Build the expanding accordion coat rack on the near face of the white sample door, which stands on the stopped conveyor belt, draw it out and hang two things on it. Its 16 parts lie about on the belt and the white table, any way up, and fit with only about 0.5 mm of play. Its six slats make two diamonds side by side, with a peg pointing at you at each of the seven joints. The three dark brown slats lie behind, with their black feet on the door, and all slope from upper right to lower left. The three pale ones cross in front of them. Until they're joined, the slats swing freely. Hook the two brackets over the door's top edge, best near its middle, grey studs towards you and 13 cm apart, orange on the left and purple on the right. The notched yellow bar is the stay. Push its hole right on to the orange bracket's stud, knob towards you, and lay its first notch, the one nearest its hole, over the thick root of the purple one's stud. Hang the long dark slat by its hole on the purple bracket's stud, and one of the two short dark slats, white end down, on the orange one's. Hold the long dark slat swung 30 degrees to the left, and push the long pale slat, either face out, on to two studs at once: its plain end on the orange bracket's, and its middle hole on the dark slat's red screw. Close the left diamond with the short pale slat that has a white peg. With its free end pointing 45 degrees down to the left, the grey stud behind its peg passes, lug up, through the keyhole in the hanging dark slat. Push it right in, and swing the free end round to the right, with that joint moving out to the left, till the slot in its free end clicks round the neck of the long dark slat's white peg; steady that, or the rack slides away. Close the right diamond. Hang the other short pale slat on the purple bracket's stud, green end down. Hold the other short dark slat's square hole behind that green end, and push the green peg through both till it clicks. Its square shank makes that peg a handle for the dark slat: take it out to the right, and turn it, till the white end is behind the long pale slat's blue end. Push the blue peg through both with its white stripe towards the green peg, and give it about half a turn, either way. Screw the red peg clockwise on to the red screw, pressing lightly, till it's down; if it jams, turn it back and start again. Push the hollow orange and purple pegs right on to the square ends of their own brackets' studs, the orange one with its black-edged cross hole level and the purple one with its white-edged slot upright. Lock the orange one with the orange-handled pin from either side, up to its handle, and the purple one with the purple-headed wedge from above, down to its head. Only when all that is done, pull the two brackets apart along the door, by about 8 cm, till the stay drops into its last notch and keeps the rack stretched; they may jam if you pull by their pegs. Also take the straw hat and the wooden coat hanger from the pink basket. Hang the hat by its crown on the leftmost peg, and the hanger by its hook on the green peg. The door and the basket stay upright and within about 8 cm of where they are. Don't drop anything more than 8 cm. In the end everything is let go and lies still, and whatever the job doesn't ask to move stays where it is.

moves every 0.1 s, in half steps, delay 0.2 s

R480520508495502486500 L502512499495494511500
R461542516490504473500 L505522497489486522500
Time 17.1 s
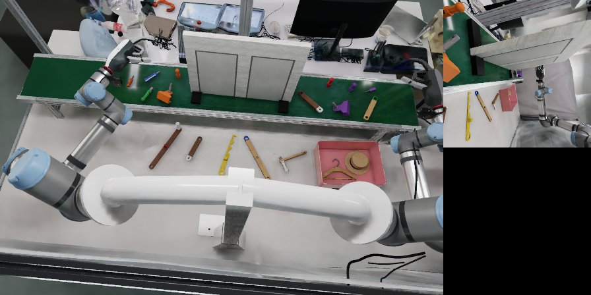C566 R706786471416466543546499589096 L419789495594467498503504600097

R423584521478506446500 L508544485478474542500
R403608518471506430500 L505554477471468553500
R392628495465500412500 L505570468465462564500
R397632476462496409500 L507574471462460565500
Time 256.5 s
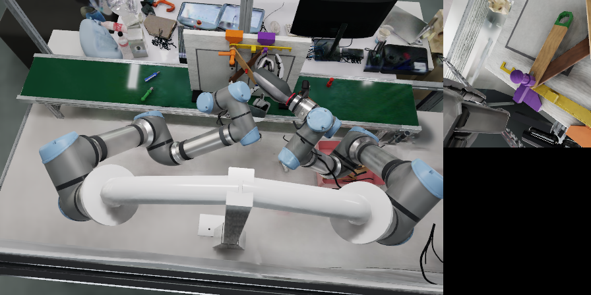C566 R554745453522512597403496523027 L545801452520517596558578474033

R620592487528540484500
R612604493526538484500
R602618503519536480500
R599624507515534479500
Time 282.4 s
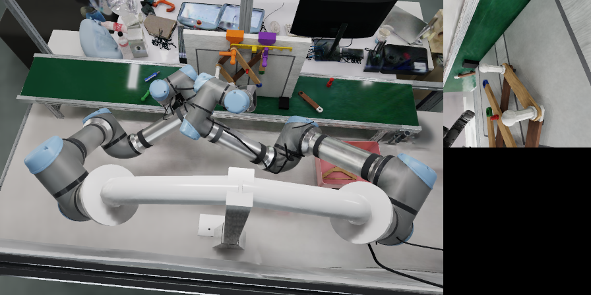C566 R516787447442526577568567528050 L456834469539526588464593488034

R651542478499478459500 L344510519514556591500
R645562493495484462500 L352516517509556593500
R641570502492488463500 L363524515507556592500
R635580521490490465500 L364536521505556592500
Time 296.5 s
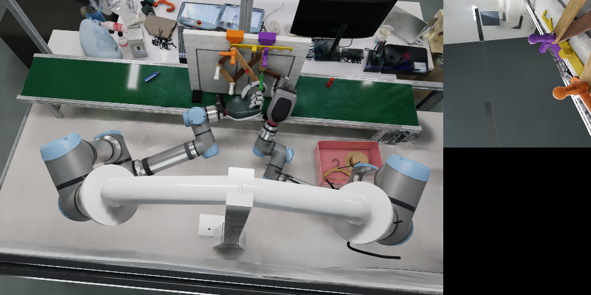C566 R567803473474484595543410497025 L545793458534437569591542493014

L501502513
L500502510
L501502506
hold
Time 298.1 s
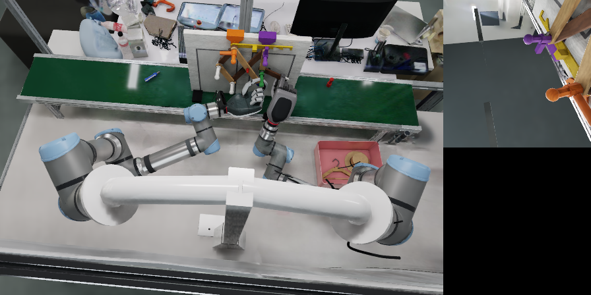C566 R568803473474484595543410497025 L546793462534437569591542493014

hold
R502500500502494500490 L500500500
R501500502504490501490 L499500498
R503500505504488499490 L499500496500500492492
R503498507504490499490 L497498493500500484492
R505500505504490499490 L499500496498500481492
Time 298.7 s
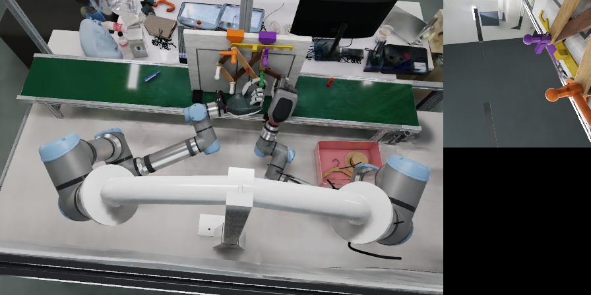C566 R567803473469482593544410497025 L546793462534437569591541493014

R505500505504490499490 L499504498499500485492
R505500503502494499490 L500506500499500498492
R505500503 L500506498501500504492
R504498501 L502504499500500516492
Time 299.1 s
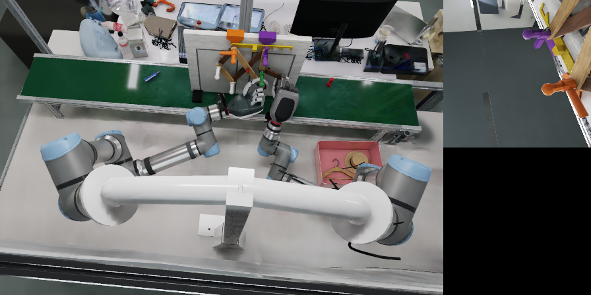C566 R567803474463480591544410498025 L546793461528434569594532493014

R503500503 L504502501501500521492
R503498503 L504498501500500525492
L501496502503500523492
L498496501502500519492
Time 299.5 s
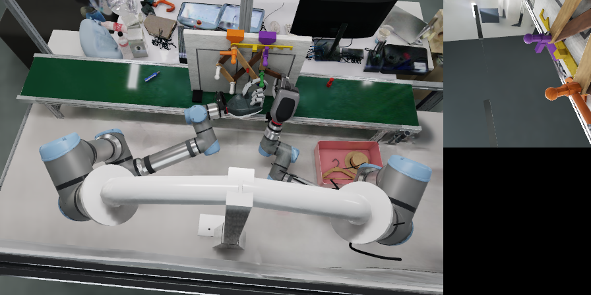C566 R568803474464480591544410498025 L546794461536437569590543493014

L498496501501500513492
L498496501500500500492
L497498503500500492492
L497500503500500482492
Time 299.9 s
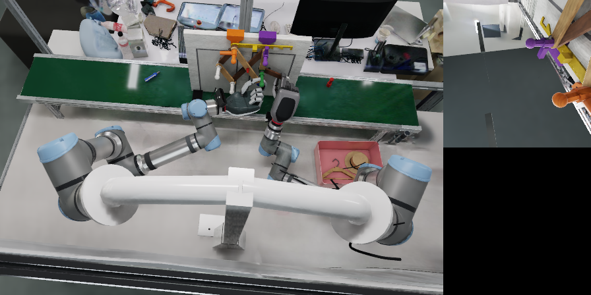C566 R568803474464480591543410498025 L546793462541440569586551493014

L497506505499498479492
L499506504499498479492
L499506504498498483492
L499504504499500498492
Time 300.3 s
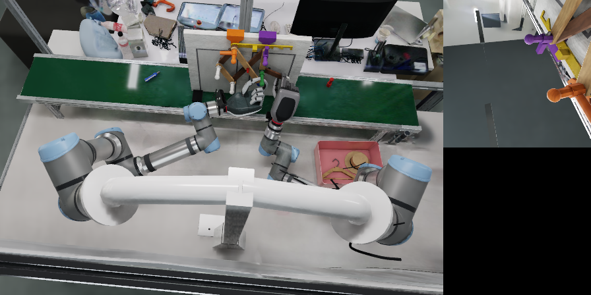C566 R568803474464480591544410498025 L546793462534436569591540493014

L497504503500500510492
L497504503499500512492
hold
hold
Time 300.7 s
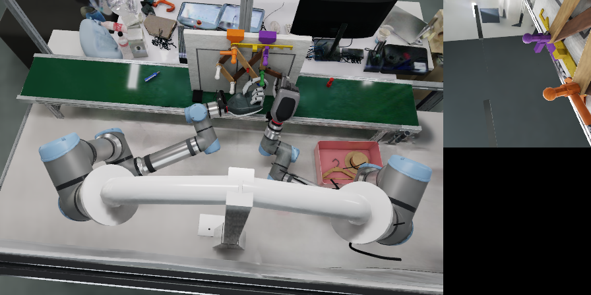C566 R568803474464480591544410498025 L546793463535437569590542493014

hold
R500500500 L499500496
R500500502 L498500491
L498500491
R501502502 L499502494
R503502503 L502502517
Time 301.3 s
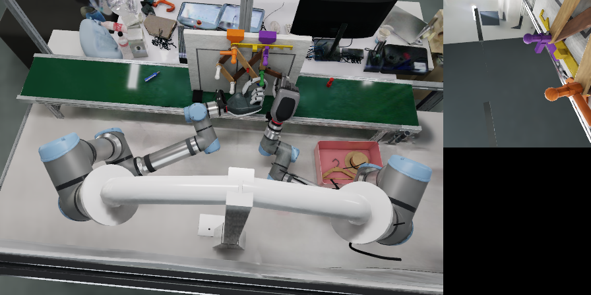C566 R568802474463480591544410498025 L546793462535437569591542493014

R503502503 L503504538
L502502535
L500500518
L497500505
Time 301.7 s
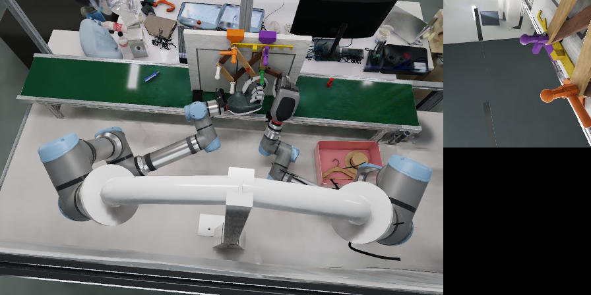C566 R568803475464480591544410498025 L547793466535437569591542492014

R497502497 L497500505
L497500505
L497500505
L497502505
L497502505
L497500505
L497500503
L497502503
L497502503
L497502503
L497502503
L497502503
R500500502502494500490 L498502501
R499500504504488501490 L498502500
R500500508506484499490 L499502498
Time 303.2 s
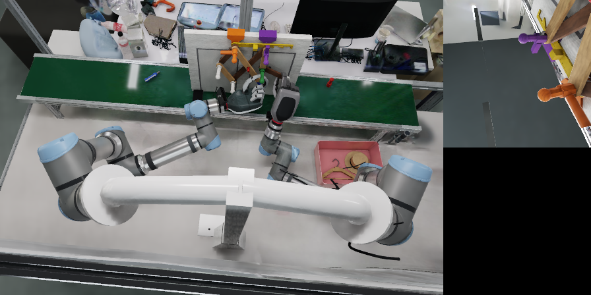C566 R568803475463480591544410498025 L546793466535437569591542492014

R502500509506484499490 L499502496
R503500507504490499490 L499502498
L500502500
L501502506
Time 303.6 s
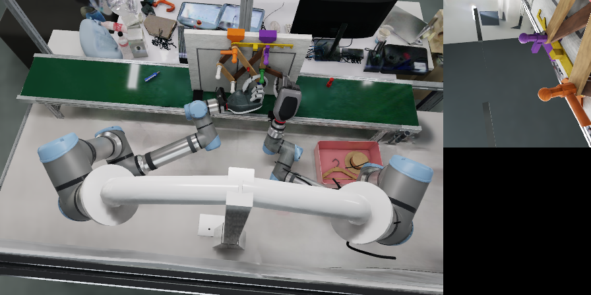C566 R568803476455477586544410499025 L546793466535437569591542493014

L500502510
L500502508
L499502506
hold
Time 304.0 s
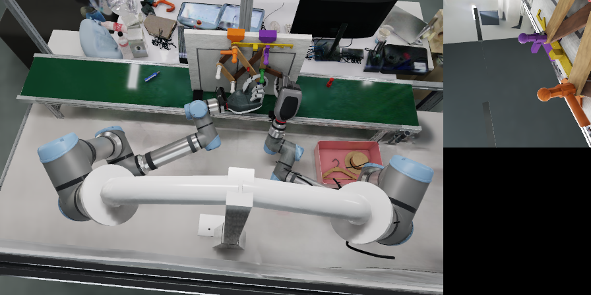C566 R568803476455477586544410499025 L546793467535437569591542493014

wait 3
L499502504
R501500502 L499502506
L501500506
L499500506
L499502506
L499502506
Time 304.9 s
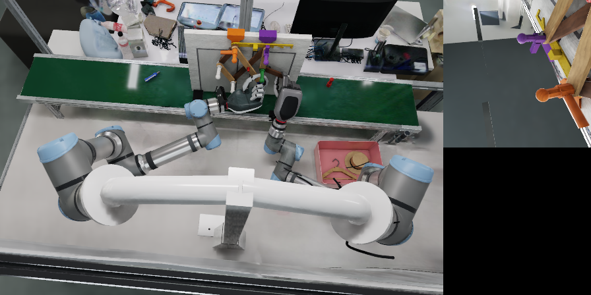C566 R569803476455477586544410499025 L546793467535437569591542492014

L499502506
L497500503
L497500503
L497500503
L497502503
L497500503
L497500503
L497500503
L497500503
L497500503
L497500503
L497500503
L497500503
R498500500500500500529
R498500500500500500529 L498500501
R499500498500500500524 L498500500
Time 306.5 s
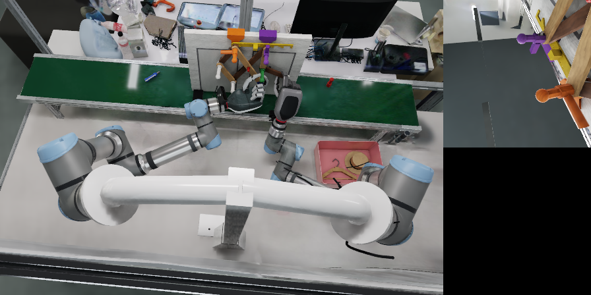C566 R569803476455477586544410499025 L547793467535437569591542492014

R502500499500500500507 L499502498
R503500497500500500505 L499500496
R505500495 L499500496
R507502489 L501502496
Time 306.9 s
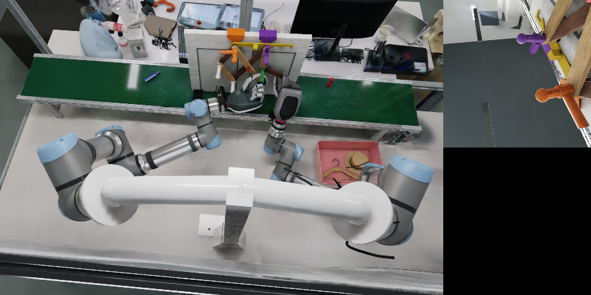C566 R568803476455477586544410499040 L546793467535437569591542493014

R508504483 L501502496
R518510465 L501502496
R528514451 L501502496
R528514449
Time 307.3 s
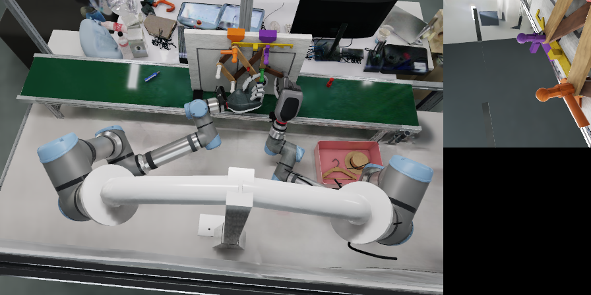C566 R570803473455477586544410499040 L546793467535437569591542493014

R522510458
R511506478
R507502489
hold
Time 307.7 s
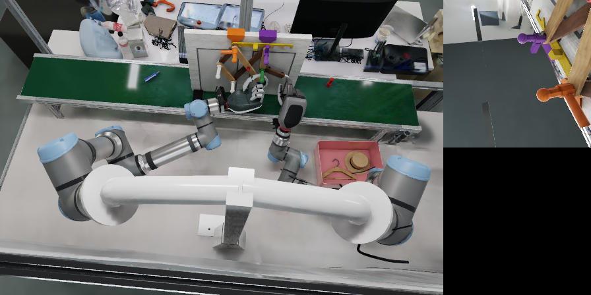C566 R574806465455477586544410499040 L546793467535437569591542493014

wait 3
L502500500502496509492
L504502499505494515492
L504502499505492530492
L504500501507494541492
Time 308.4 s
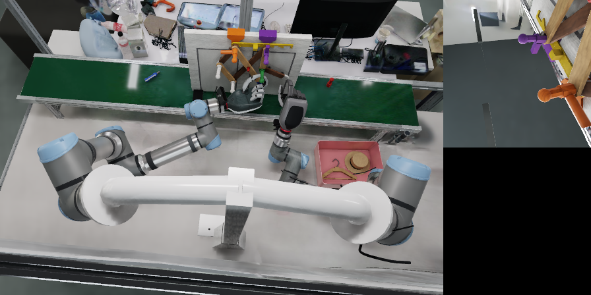C566 R574806465455477586544410499040 L547793467536437569589546495014

L501500502505496550492
L501498502504500552492
L500498500502500552492
L500498500502500552492
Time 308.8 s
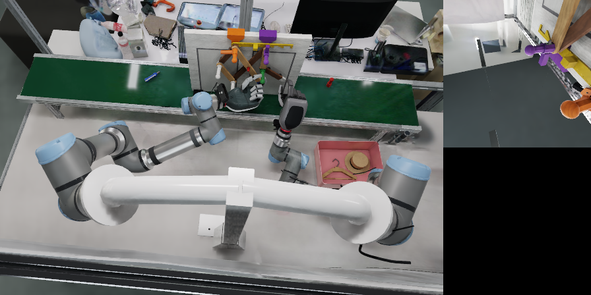C566 R574806465455477586544410499040 L547794467550447569573568499014

L500498502502500552492
L500498502502500552492
L500498502503500550492
L500498502503500550492
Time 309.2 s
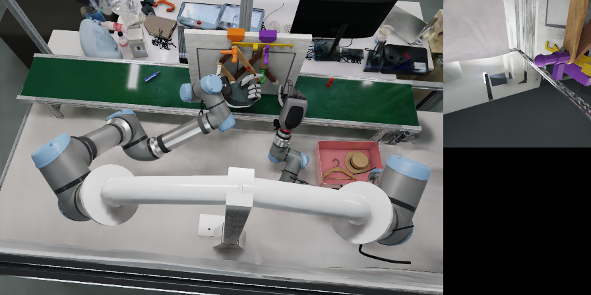C566 R574806465455477586544410499040 L547794466565465568547588500014

L500498502501500549492
L500498502500500551492
L498498500501498541492
L498498500501500531492
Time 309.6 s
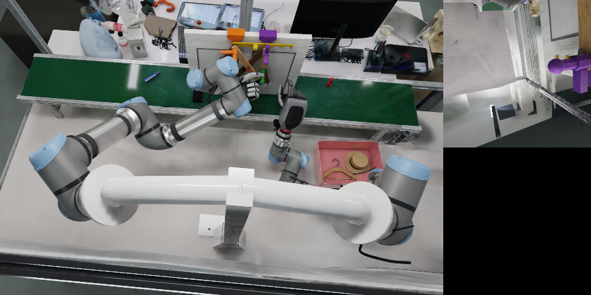C566 R574806465455477586544410499041 L547794467572486567518598501014

L498498501501500515492
L502498500501500506492
hold
L497498503
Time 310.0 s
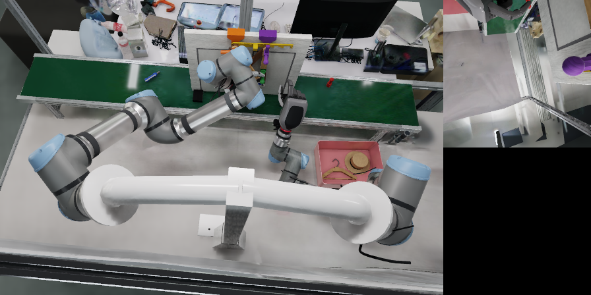C566 R574806465455477586544410499041 L547794466574496567504600502014

hold
hold
L500498502500500500540
L500498502500500500540
L500498502500500500536
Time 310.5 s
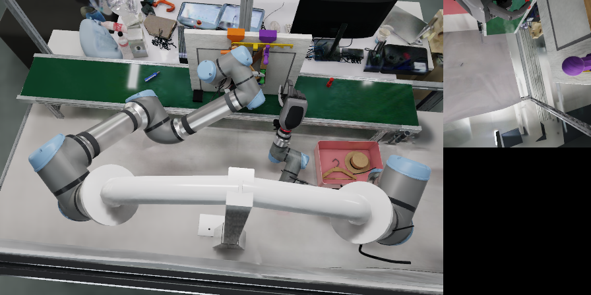C566 R574806465455477586544410499041 L547794466574496568504600502016

L500496502500500500517
L500498500500500500510
L500498500500500500506
L500498498500500500506
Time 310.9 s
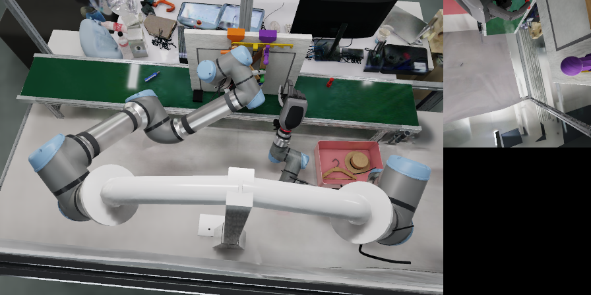C566 R574806465455477586544410499041 L547794467573496568504600501048

L500498500500500500506
L500498500500500500505
L502500500500500500505
L500500500500500500505
L500500500500500500505
L500500498500500500505
L500502498500500500505
L500502490500500500505
L500502482500500500505
L498504456500500500505
L496506437500500500505
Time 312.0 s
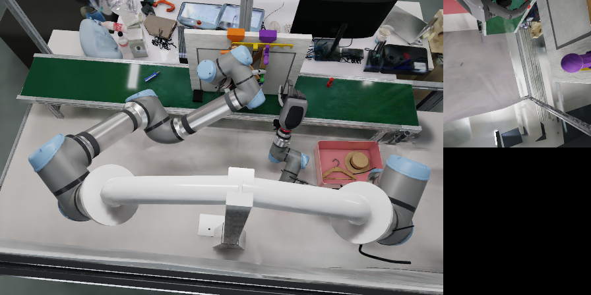C566 R574806465455477586544410499041 L547793465574495568504600502049

L497506436500500500505
L497506450500500500505
L498506475498500501505
L499506487498500501505
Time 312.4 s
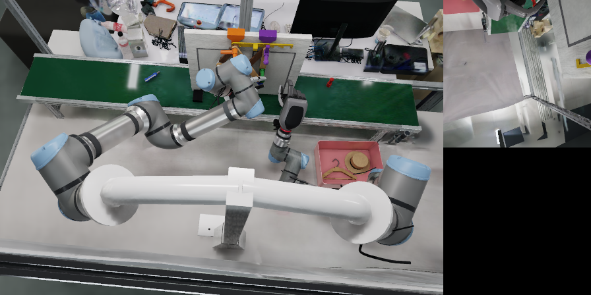C566 R574806465455477586544410499041 L547793456574495568505600502049

L500506498498500501505
L500500500500500500505
L500500500500500500505
R494494488500498490509 L482502488495498486481
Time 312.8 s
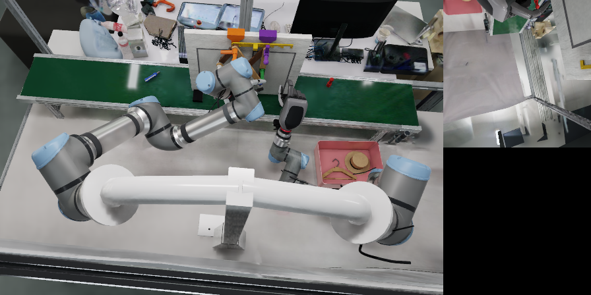C566 R574806465455477586544410499041 L547794454574496568504600501049

R489486479499496479509 L463504473487496474481
R470476454498490454507 L415516462472492454491
R454472440496486437505 L378524461460490443500
R439474436495482423505 L349538479451490439500
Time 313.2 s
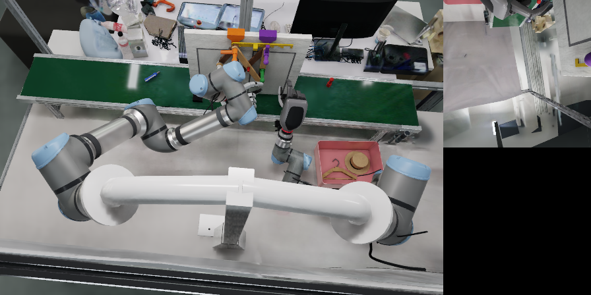C566 R572804462450483585533405500045 L541794450572491569518598495033

R434482448496482421500 L349548497450492443500
R434484458497482417500 L361560525450494451500
R435482462497484415500 L373566532453498456500
R436472477498486413500 L383572544455500463500
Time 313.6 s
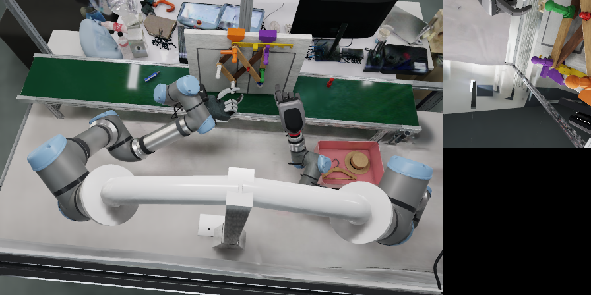C566 R560800452440513579483401504046 L515801448564488576552579469033

R433470488499488416500 L385576545458502468500
R445468514497492434500 L378574547457500472500
R454472528495494450500 L368572545458498476500
R476482550496498474500 L355560542456496477500
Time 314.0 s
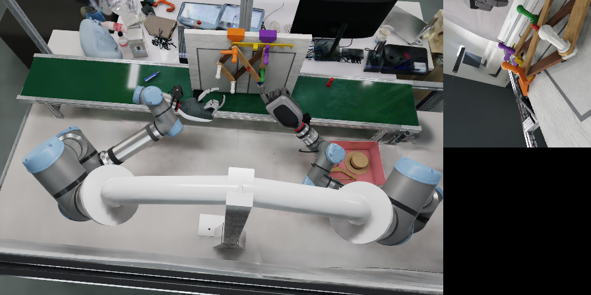C566 R549795449449544574436423502046 L495814456562495578567555450033

R490488559499498487500 L350552537455494481500
R501498564 L342538533452492485500
R502496562 L341528531452490487500
R499498547 L340518534449490490500
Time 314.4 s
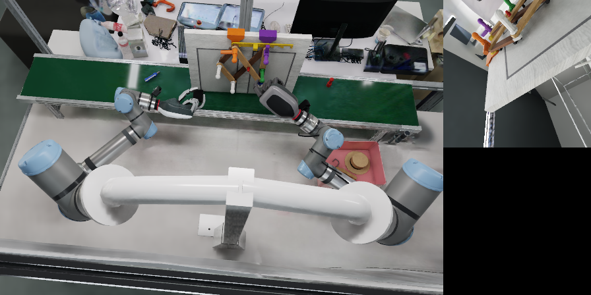C566 R547793459454551573427431503046 L469823463560509579574530440033

R500496535 L341514537446490494500
R498498516 L349518549442496501500
R498498508 L353526556441500507500
L364540573445506516500
